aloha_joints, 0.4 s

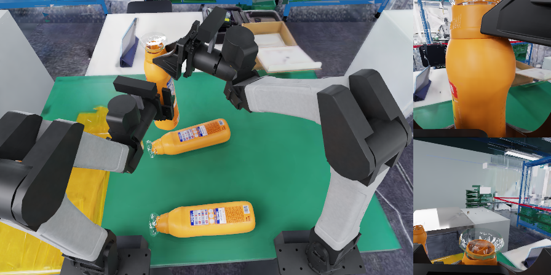R joints 31 108 72 47 -34 7, 421 116 366, 41 90 16, 91 -41 -1, 49. L joints -14 92 28 63 3 0, 416 135 233, 95 -30 -1, -30 -95 0, 62. Camera -92 30 736, 58 -3 -81, -3 -100 1
[-0.246, 1.603, 0.481, 1.108, 0.053, 0.000, 0.83, 0.536, 1.879, 1.251, 0.818, -0.602, 0.122, 0.67]

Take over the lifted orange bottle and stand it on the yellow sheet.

[-0.234, 1.627, 0.498, 1.104, 0.048, -0.007, 0.29, 0.538, 1.877, 1.253, 0.812, -0.597, 0.121, 0.21]
